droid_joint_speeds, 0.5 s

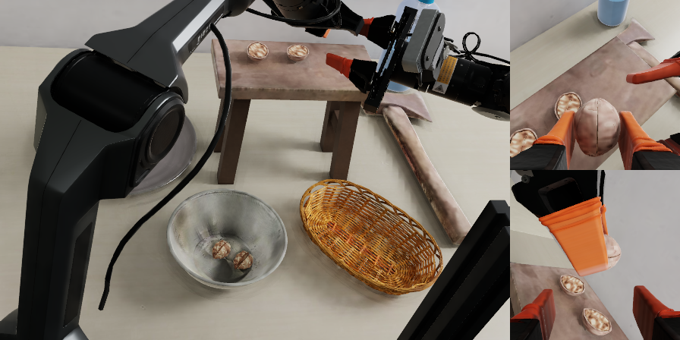R joints 0 102 -57 -65 -57 21, 401 -59 273, 50 87 -2, 78 -43 46, 58. L joints -35 107 -108 -7 51 5, 415 -13 295, 54 -46 -70, -63 -78 3, 31. Camera -263 201 704, 68 -18 -71, -11 -98 14

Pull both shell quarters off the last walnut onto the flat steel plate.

[0.02, 0.01, -0.03, 0.00, 0.02, 0.02, 0.42, 0.00, 0.01, -0.02, 0.01, 0.01, -0.01, 0.74]
